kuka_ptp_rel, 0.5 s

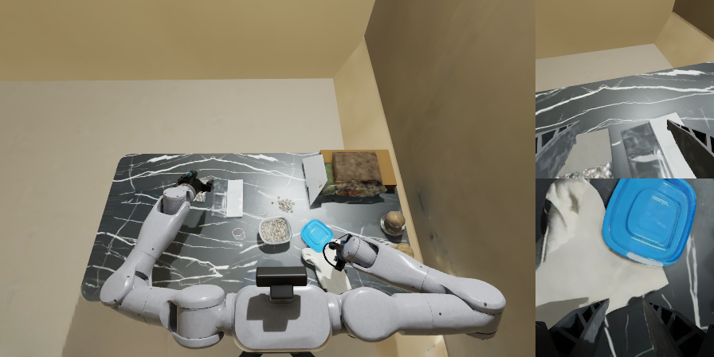R joints 4 0 -45 -135 41 50 4, 248 -254 75, 26 7 -96, 87 -46 20, 31. L joints 67 -27 -57 -95 -68 32 5, 552 310 169, 77 -19 -61, -24 -97 0, 83. Camera -40 25 1238, 48 1 -88, -1 -100 -1

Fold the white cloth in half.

R: PTP_REL {A1 0.83, A2 -8.57, A3 -2.49, A4 -0.70, A5 -11.44, A6 5.59, A7 16.86}
R: GRIP(29.6)
